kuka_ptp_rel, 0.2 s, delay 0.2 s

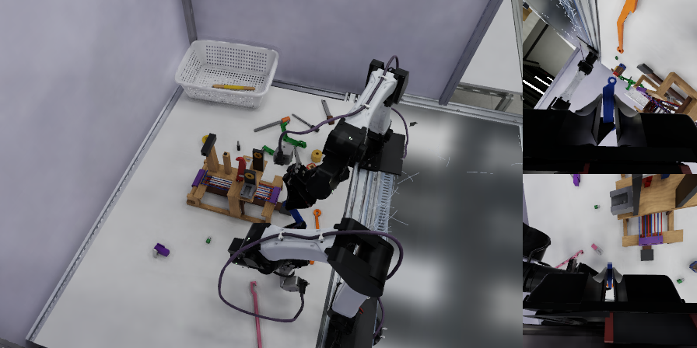R joints 73 109 101 -57 40 75, 208 98 182, 70 13 -70, -8 -96 -26, 8. L joints -8 88 52 -77 48 -106, 168 132 130, -36 -70 -62, 81 9 -57, 20. Camera 126 621 1074, 16 -55 -82, -96 -28 -1

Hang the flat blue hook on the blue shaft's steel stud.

R: PTP_REL {A1 0.00, A2 -0.03, A3 -0.04, A4 0.05, A5 0.05, A6 -0.09}
R: GRIP(0.0)
L: GRIP(43.4)
